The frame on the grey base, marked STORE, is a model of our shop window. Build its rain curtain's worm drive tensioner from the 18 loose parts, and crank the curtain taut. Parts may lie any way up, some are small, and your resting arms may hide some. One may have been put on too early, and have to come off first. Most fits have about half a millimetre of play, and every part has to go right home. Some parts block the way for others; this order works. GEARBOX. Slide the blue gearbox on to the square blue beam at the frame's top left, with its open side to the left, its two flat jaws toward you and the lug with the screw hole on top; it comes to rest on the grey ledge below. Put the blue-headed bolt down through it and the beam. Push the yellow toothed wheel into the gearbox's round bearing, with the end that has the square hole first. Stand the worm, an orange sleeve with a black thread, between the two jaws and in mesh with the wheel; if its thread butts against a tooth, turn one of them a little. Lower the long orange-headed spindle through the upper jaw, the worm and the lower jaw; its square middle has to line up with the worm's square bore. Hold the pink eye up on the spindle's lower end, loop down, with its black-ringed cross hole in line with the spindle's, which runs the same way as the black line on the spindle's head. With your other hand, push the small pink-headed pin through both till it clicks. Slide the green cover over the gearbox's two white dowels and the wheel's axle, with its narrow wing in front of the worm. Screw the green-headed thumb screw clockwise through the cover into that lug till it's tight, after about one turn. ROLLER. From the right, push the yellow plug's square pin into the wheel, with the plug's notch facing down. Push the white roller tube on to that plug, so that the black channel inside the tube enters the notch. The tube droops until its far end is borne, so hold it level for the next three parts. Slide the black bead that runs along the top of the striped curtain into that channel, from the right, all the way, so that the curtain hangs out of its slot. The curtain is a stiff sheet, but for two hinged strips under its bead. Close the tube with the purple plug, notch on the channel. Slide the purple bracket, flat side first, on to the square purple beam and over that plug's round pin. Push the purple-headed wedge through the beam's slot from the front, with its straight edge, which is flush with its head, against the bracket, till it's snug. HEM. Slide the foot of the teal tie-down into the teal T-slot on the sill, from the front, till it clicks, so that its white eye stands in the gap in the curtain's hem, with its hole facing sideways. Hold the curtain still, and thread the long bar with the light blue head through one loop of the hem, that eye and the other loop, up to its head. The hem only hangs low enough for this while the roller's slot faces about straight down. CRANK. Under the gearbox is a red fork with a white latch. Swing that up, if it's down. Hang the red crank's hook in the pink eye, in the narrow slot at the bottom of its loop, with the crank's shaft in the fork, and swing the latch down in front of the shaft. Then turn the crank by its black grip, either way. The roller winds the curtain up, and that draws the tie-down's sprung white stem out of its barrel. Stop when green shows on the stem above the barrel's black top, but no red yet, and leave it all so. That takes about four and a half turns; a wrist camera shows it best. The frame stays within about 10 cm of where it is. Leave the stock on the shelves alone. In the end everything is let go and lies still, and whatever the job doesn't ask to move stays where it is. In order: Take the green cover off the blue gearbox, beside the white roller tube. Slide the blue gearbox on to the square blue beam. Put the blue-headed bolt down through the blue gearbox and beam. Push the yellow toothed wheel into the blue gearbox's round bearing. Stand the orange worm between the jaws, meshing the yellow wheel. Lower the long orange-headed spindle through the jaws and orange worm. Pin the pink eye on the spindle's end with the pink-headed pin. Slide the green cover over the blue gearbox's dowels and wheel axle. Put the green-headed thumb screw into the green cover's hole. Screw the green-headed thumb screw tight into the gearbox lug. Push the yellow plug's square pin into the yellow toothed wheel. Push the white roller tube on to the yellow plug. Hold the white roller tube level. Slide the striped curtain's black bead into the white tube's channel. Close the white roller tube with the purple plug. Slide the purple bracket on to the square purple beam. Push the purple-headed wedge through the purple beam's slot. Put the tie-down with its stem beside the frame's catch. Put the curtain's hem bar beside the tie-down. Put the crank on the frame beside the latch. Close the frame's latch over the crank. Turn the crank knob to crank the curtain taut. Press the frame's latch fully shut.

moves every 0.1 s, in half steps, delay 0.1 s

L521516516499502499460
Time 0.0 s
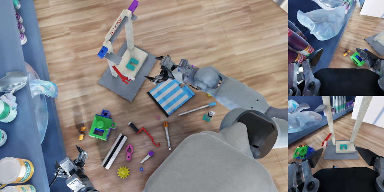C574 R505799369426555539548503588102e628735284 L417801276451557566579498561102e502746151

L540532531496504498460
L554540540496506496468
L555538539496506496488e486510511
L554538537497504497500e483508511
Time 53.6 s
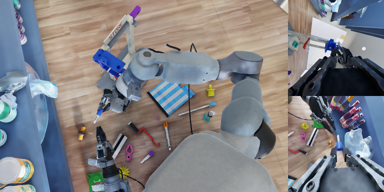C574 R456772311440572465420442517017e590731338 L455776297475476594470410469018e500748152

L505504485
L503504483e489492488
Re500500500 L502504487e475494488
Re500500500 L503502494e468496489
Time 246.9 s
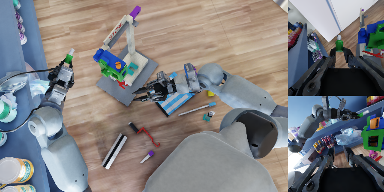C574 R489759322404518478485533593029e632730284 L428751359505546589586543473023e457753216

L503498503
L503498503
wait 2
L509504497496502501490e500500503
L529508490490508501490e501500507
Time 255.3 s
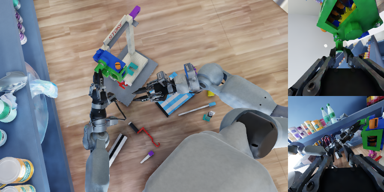C574 R489759322404518478485533593029e632730284 L457754351509443582433557547023e460755208

L500500500522500535490
L500500500523500533490
L500500500514500520490
L500502503504500507490
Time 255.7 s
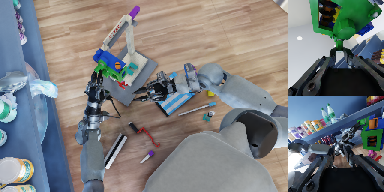C574 R489759322404518478485533593029e632730284 L457753350521435573424536554023e459754219

hold
hold
hold
hold
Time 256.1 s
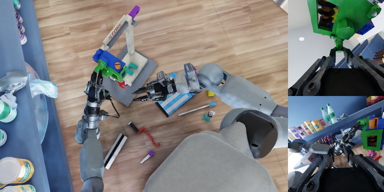C574 R489759322404518478485533593029e632730284 L457753350521435573424536554023e460753221

L501500501500500500514
L501500499500500500513
L501500499500500500511
hold
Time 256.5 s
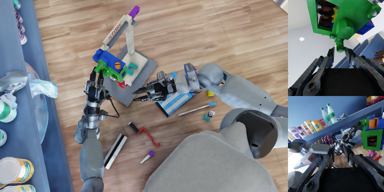C574 R489759322404518478485533593029e632730284 L457753351521435573424535554034e460753221

hold
hold
L500502500491500487500
L499502501481500474500
L511498495480502470500
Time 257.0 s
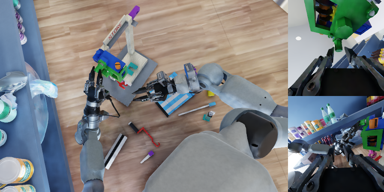C574 R489759322404518478485533593029e632730284 L455754351514439578427546550034e460754216

L514492495481504468500
L513490496481504468500
L511492498480502470500
L513492496480502470500
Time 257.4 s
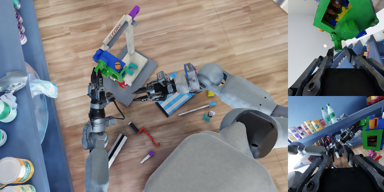C574 R489759322404518478485533593029e632730284 L455755351502451587440569541034e460756203

L511490495481504468500
L510490496481504468500
L509492497480502470500
L509490497480500470500
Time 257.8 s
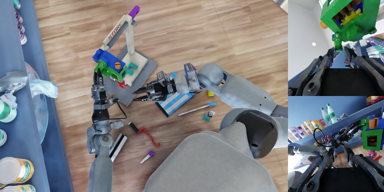C574 R489759322404518478485533593029e632730284 L456755351493466594458586529034e460756193

L506488497481502468500
L506488497481502468500
L503490497480500470500
L506488497481502468500
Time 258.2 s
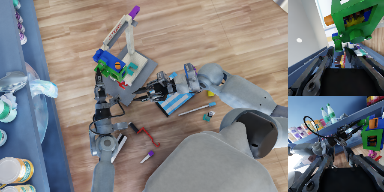C574 R489759322404518478485533593029e632730284 L456755351487483598479597514034e460755188

L506488497481502468500
L501490499481500471500
L503490500481500471500
L503490500481502468500
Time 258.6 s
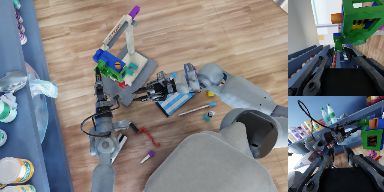C574 R489759322404518478485533593029e632730284 L456756351485502599501600498034e461755186

L503488500481502468500
L501486501481500471500
L500484503481500471500
L500484503483500470500
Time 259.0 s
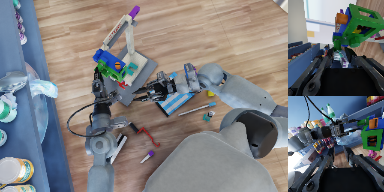C574 R489759322404518478485533593029e632730284 L457756350489521597524595482034e460755188

L497484503483500470500
L498486504480500470500
L497486506481500471500
L497486506481500471500e473492542
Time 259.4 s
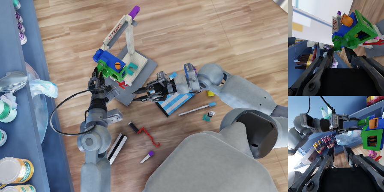C574 R489759322404518478485533593029e632730284 L457756350496538593544584468034e459755194

L496490504480500470500e472490543
L494488505481500471500
L494492505481500471500
L494494505480500470500
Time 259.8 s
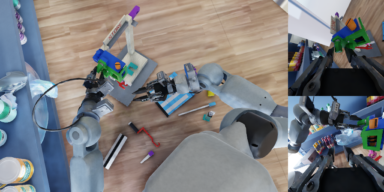C574 R489759322404518478485533593029e632730284 L458756350506551586561566456034e454754203

L493494504480500470500
L493494504480500470500
L491496505480498470500
L493494507488498484500
